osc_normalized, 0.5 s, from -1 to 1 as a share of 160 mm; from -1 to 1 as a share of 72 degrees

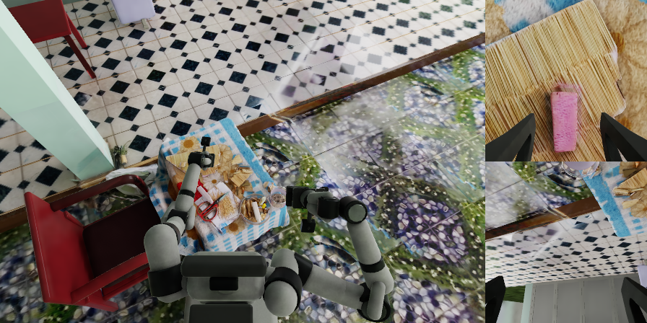R 278 -255 396, 58 -2 -82, 3 100 -1, 89. L 611 124 59, 52 -8 -85, -16 -99 0, 49. Camera -99 -23 1267, 50 -2 -87, -1 -100 2

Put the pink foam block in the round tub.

[0.000, 0.000, 0.000, 0.000, 0.000, 0.000, -0.98, -0.022, 0.001, -0.183, 0.000, 0.005, 0.001, -0.11]
